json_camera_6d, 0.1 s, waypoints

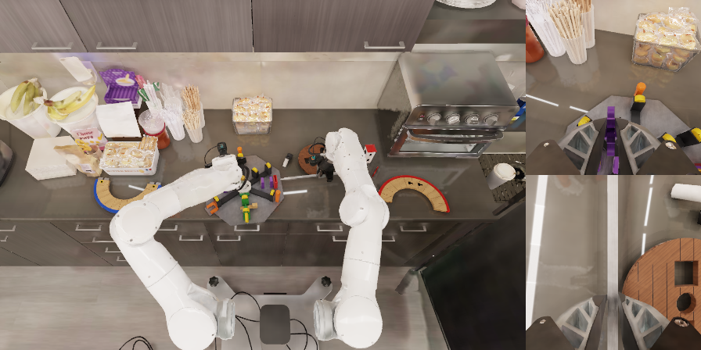R 235 -2 1376, -17 44 88, -12 -90 43, 10. L -145 -62 1252, -14 -21 97, 97 -20 9, 8. Camera 1234, -1 -51 -86
{"right": {"position": [0.235, -0.002, 1.376], "rotation": [-0.978, 0.032, -0.206, -0.119, -0.897, 0.427], "gripper": 0.010}, "left": {"position": [-0.145, -0.062, 1.252], "rotation": [-0.177, -0.956, -0.234, 0.975, -0.203, 0.092], "gripper": 0.008}}

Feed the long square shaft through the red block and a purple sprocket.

{"right": {"position": [0.234, -0.003, 1.376], "rotation": [-0.976, 0.031, -0.214, -0.123, -0.895, 0.428], "gripper": 0.000}, "left": {"position": [-0.114, -0.053, 1.255], "rotation": [-0.185, -0.960, -0.208, 0.973, -0.208, 0.099], "gripper": 0.000}}
